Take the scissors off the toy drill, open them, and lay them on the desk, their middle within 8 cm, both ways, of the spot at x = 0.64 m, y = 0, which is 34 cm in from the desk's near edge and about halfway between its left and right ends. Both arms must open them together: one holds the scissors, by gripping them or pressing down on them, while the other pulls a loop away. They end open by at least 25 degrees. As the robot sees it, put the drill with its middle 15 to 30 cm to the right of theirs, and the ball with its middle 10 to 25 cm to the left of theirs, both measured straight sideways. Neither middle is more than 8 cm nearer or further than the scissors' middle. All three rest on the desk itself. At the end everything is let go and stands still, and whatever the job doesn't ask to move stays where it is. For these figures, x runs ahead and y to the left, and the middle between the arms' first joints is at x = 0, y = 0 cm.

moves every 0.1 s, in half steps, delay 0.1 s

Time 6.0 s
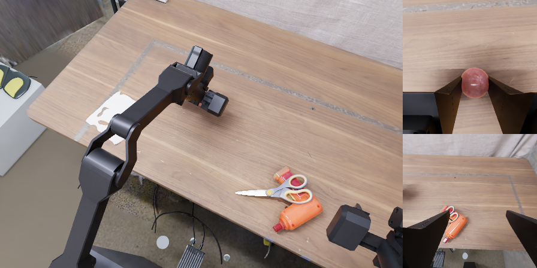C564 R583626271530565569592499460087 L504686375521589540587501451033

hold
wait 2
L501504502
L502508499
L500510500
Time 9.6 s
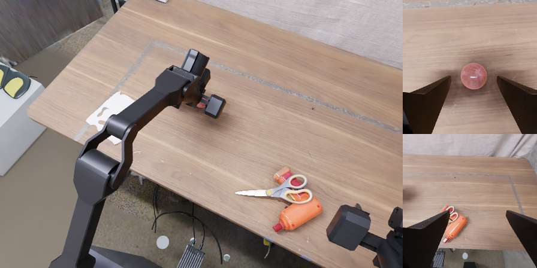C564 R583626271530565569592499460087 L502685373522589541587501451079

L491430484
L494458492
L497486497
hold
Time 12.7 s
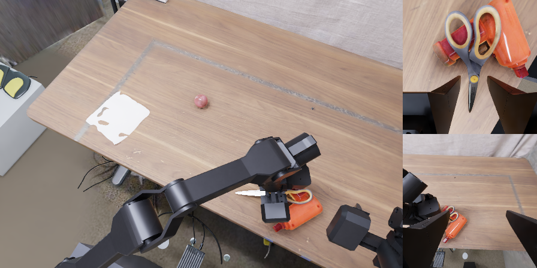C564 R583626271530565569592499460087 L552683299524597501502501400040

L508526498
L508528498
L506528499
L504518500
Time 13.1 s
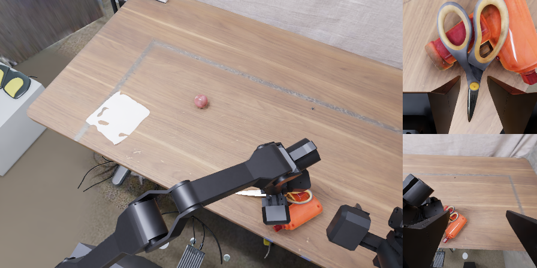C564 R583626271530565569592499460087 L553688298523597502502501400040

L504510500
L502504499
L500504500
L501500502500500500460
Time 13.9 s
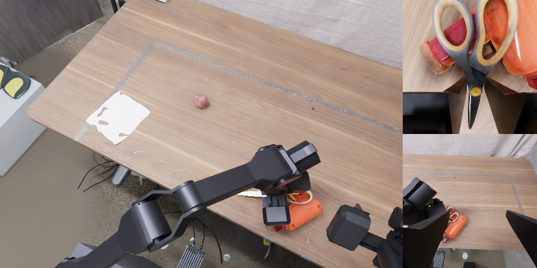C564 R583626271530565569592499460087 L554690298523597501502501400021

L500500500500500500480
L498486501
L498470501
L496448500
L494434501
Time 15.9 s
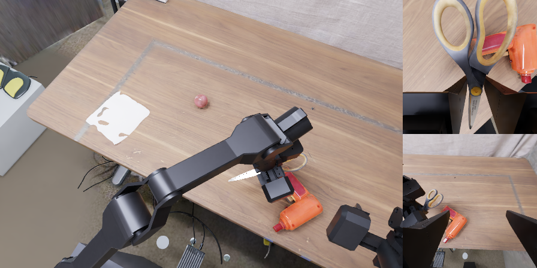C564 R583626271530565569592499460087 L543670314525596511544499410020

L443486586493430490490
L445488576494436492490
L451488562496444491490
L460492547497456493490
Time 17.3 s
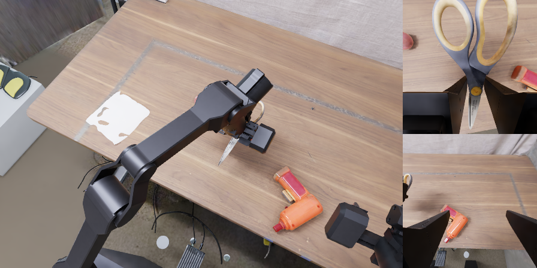C564 R582630272529568567591503458087 L529667334523595522585492448020

R474566525486520526500
R467576528484526527500
R462586526481528526500
R457590522478530523500
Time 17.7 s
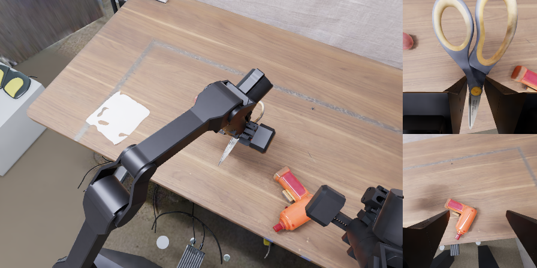C564 R575645278526580554581512443087 L529667334523595522585492448020

R457590516476532520500
R457588511478532514500
R456580509480530509500
R458574504480530505500
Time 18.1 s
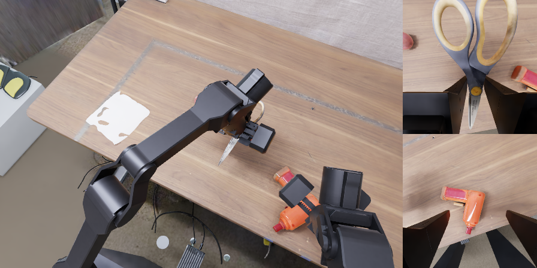C564 R566662280526590535566509425087 L529667334523595522585492448020

R462564500484526503500
R470552496489522501500
R479538497492514497500
R485522496495510498500
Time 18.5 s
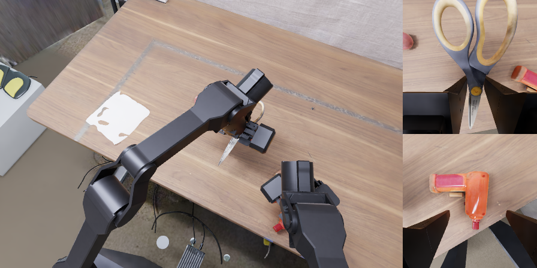C564 R560672280530593523555503416087 L529667334523595522585492448020

R495508498
hold
hold
hold
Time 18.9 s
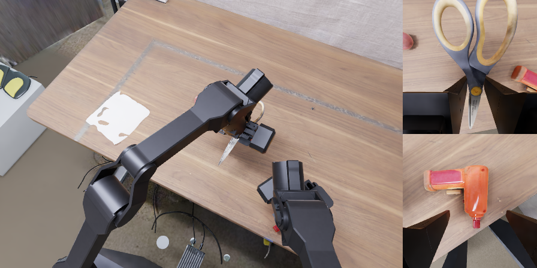C564 R559674279532593520552501414087 L529667334523595522585492448020

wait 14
R503512501 L500500500493476494490
R505524502 L500500500488454488490
R505518502 L500500500490464492490
R505518502500504500500 L501502497485450487490
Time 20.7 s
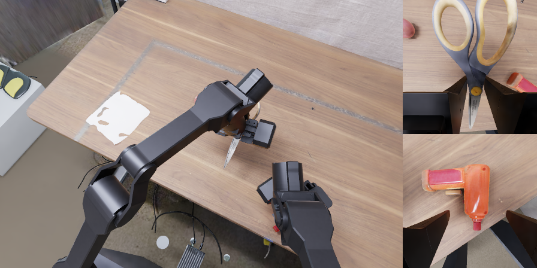C564 R560677280532593520552501414087 L529667333523595521593486465020

R506522504 L502498499478424481490
R505522502 L500502500481430482490
R506520504 L500500500481430482490
R508524503500504500500 L500502500477420478490
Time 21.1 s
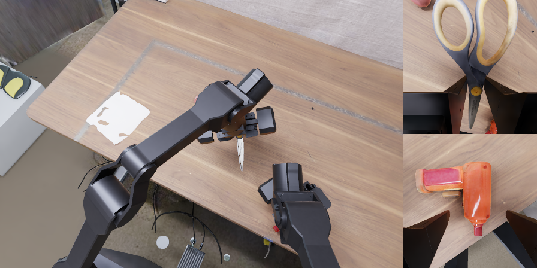C564 R561681280532593520550501414087 L529667333524595521596474509020

R505520502 L500498500481430482490
R507522501 L499500498479432483490
R508526503 L500500500477418480490
R506522504 L500502500481430482490
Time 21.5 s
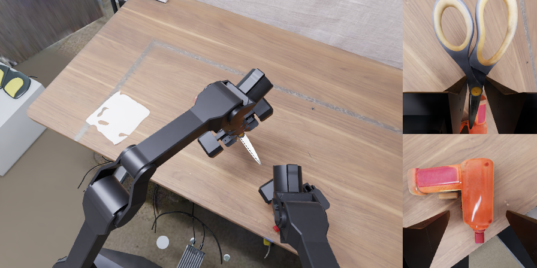C564 R562685281532593519549501413087 L529667332525595521574468559020

R506520504 L499502498481430482490
R508524503 L500500500477420478490
R507520501 L500500500480430481490
R505512502 L501500497482438484490
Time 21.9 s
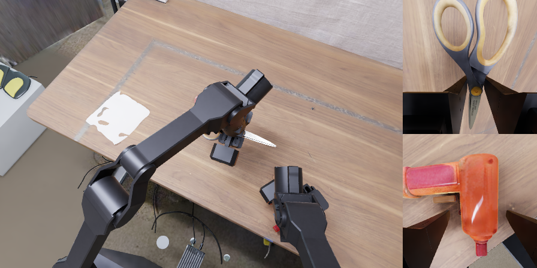C564 R564690282532593519549501413087 L529667332526594521528472592020

R503508501 L499502498479432483490
R500506500500500500460 L500500500485452487490
R500502500500500500460 L500500500496484495490
R500502500500500500465
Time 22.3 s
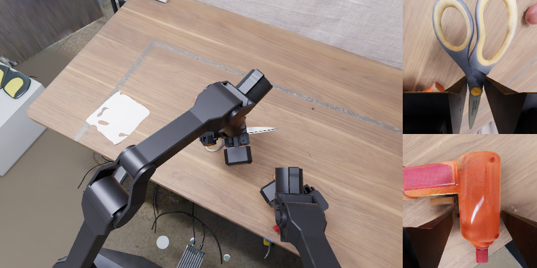C564 R564691282532593519549501413051 L530667332527594522492480598020

R500500500500500500487
R502500499498500501491
R500500500500500500492
R498500501500500500492
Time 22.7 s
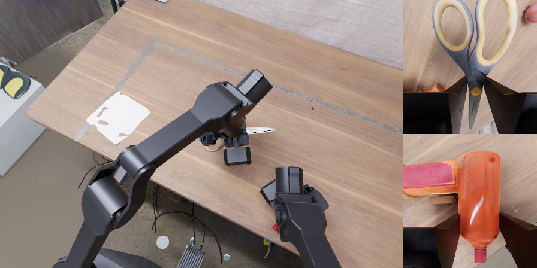C564 R564691282532593519549501413045 L529667332527594522492480598020

R499502498500500500492
R498490501
R498480496
R499484498
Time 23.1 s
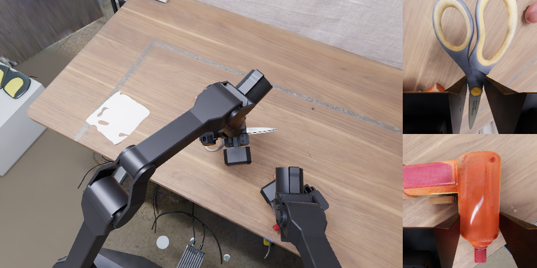C564 R564690281532593519549500413045 L529667332527594522492480598020

R498484501
R498482501
R498478501
R498480501
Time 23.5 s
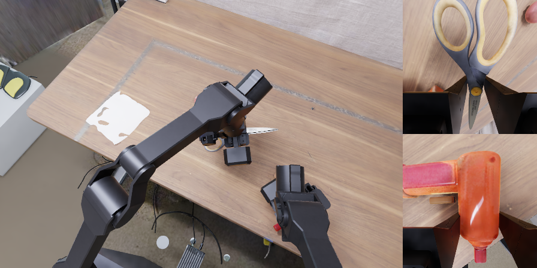C564 R564687281532593519549501413045 L529667332527594522492480598020

R497482499
R498484501
R498488501
R498490501
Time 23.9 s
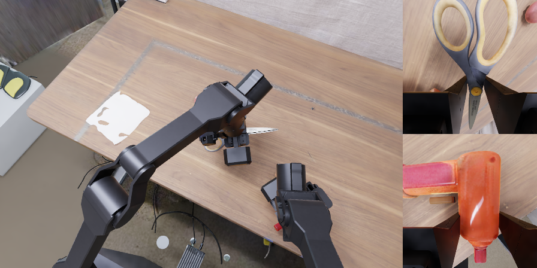C564 R563684281532593519549501413045 L529667332527594522492480598020

R498488501
R498488501
R500488500
R500490500
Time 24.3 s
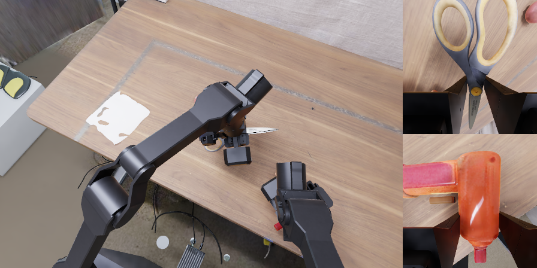C564 R563682281532593519549501413045 L529667332527594522492480598020

R500488500
R498486501
R498488501
R500490500
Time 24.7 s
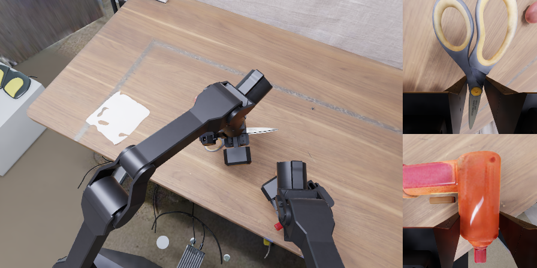C564 R562680281532593519549501413045 L529667332527594522492480598020

R500488500
R498488501
R500490500
R501494502
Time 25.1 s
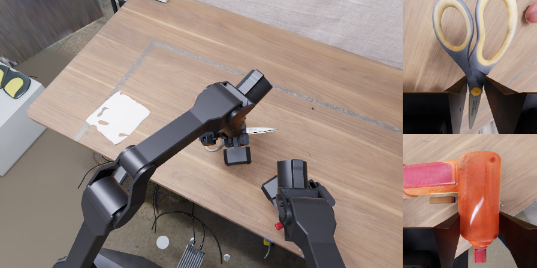C564 R562679281532593519549501413045 L529667332527594522492480598020

hold
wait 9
R503500505
R513500523498496501490
R527500545498492501490
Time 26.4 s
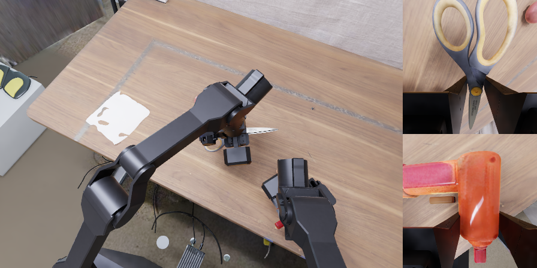C564 R563678283532593519549501413045 L529667332527594522492480598020

R542500567499488503490
R556502578499484503490
R570506585499482503490
R580512582500482500490
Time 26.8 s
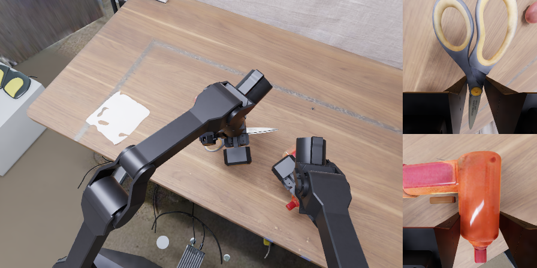C564 R572679295529593521557501418044 L529667332527594522492480598020

R586518577500482500490
R588520567500482500490
R583522556500482500490
R575522543501484497490
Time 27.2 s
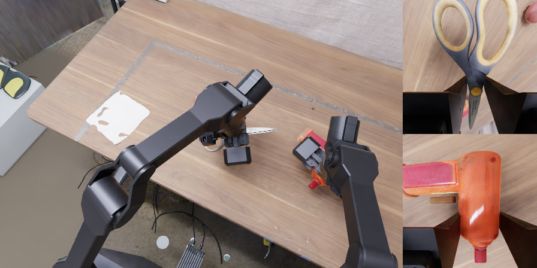C564 R589683310526594524566501425044 L529667332527594522492480598020

R555520530501488497490
R532512516500492500490
R514506507
hold
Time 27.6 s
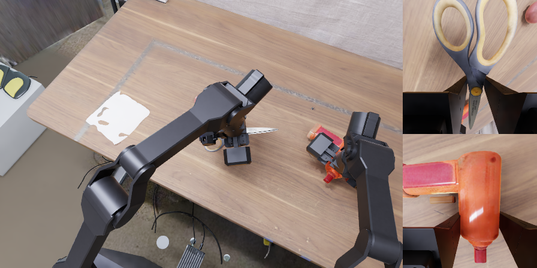C564 R599686315524593526571501430044 L529667332527594522492480598020

hold
hold
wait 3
L505502506501494497490
L517510523499482487490
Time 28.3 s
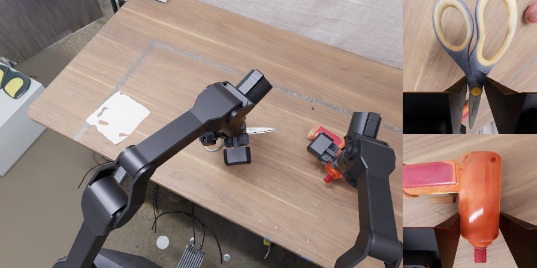C564 R599686315524593526572501430044 L530667332527594522491480597020

L533520544499468474490
L545524559499458465490
L549528568497452460490
L547526569493452457490
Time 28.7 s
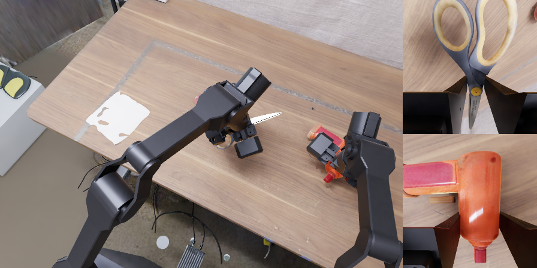C564 R599686315524593526572501430044 L536671341537588530466483592020

L542522562493456457490
L530514550495464465490
L518510529494478478490
L508504512498492490490
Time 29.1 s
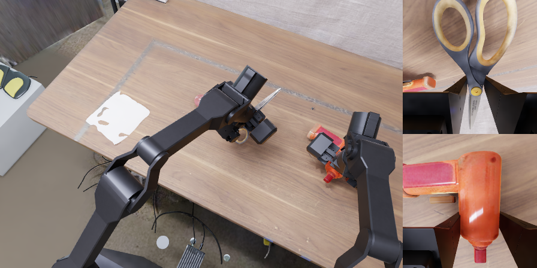C564 R599686315524593526572501430044 L544675353549578539438499579020

hold
hold
hold
hold
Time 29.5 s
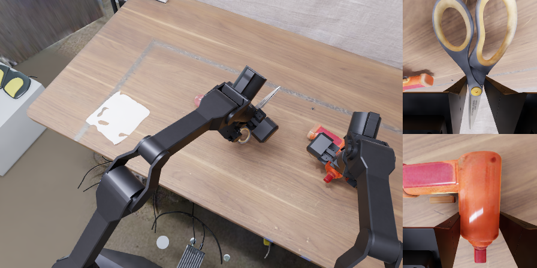C564 R599686315524593526572501430044 L545676353550577540437501578020

R499504498 L499510498500500500504
R500506500 L498522501
R500508500 L500526500
R500506500 L504524505
R500508500 L510526508
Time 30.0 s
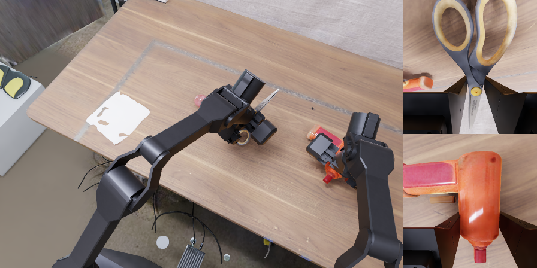C564 R599687315524594526572501430044 L545679353550577540437501578020

R500508500 L514526511498500501490
L510516507
R501504502 L506520504501500502504
R500504500 L507528506
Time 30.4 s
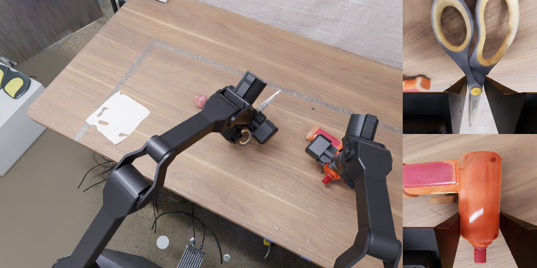C564 R599689315524594526572501430044 L547683355550577540437501578020

R500506500 L508536507
R500504500 L504526505498500501490
R500504500 L501526502
R500504500 L503530503
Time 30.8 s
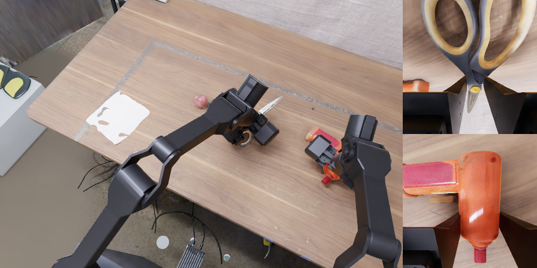C564 R599690315524594526572501430044 L548687356550577540437501578020

R500504500 L500534504498500501504
R500504500 L499528503
R501502502 L498524501
R501502502 L500518500
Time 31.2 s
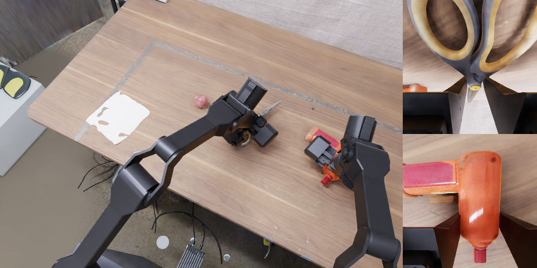C564 R599691315524594526572501430044 L549691357551576540437501578020

L497516499
R500500500502500499529 L497512499499500503520
R500500500500500500529 L497508499501500502520
R500502500500500500521 L499504498500500500513
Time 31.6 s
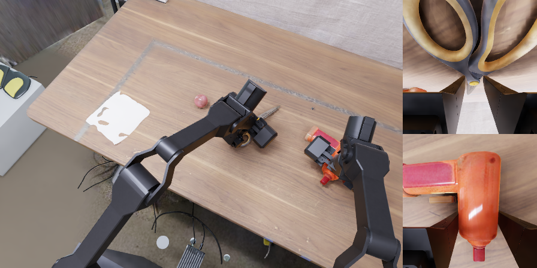C564 R599691315524593527572501430062 L549693357550577539437501578034

hold
hold
L498504501
hold
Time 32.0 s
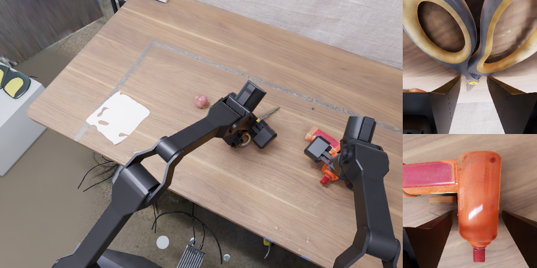C564 R599691315524593527572501430073 L549693356550577539438501578040

hold
R495484494 L490490493
R491468491 L485476487
R489442490 L480456485
R489428490 L480442485
R491418491500500500460 L481438487500498500460
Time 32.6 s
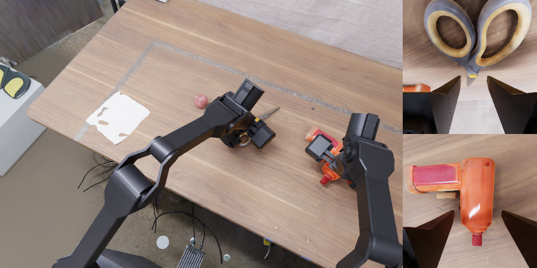C564 R597681313524593526572501431073 L545686354550577539437501578040

R492416493502500499460 L483436488500500500460
R496448495510530507460 L490462492511518510475
R499482498516560517464 L497486497522536519500
R500500500525588526486 L500502500533552529500
